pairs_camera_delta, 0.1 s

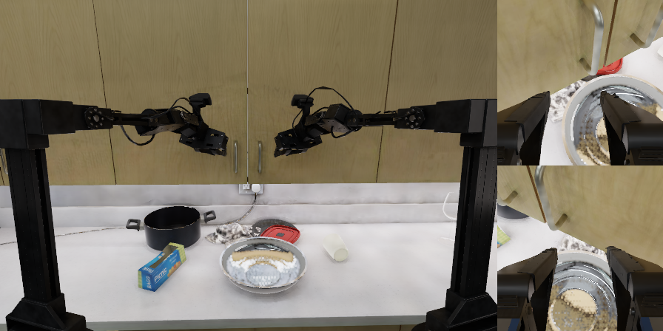R 105 -39 862, -44 32 84, 86 -13 50, 37. L -93 -41 852, 42 31 85, 87 14 -48, 37. Camera 628, 0 -97 -25

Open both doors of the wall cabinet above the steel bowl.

R: position x=-25 y=-10 z=+1 rotation rx=+0.3 ry=-4.0 rz=-0.6 grip=-1 | L: position x=+18 y=-12 z=+3 rotation rx=+0.4 ry=+2.8 rz=-0.2 grip=-1
